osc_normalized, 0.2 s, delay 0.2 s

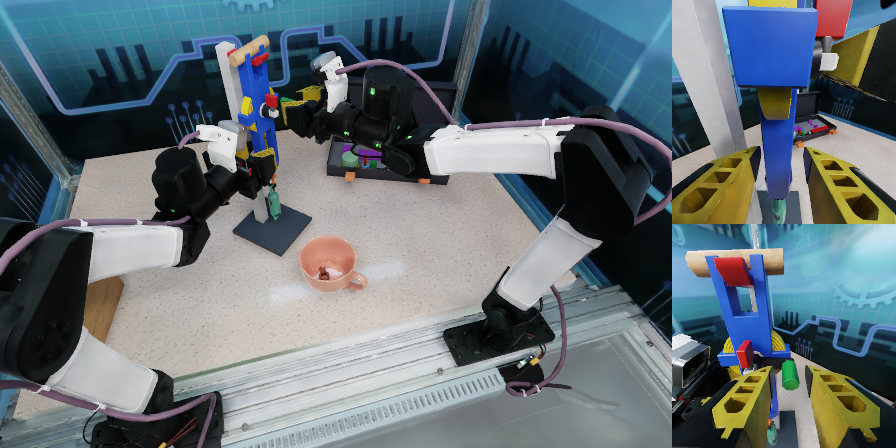R 378 -13 332, 73 69 1, 69 -73 0, 34. L 363 59 255, 70 -72 1, -72 -70 0, 43. Camera -225 73 694, 64 -17 -75, -26 -96 0

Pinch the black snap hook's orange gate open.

[0.001, 0.000, -0.003, 0.000, 0.000, 0.000, 0.27, 0.000, 0.000, 0.000, 0.000, 0.000, 0.000, 0.07]
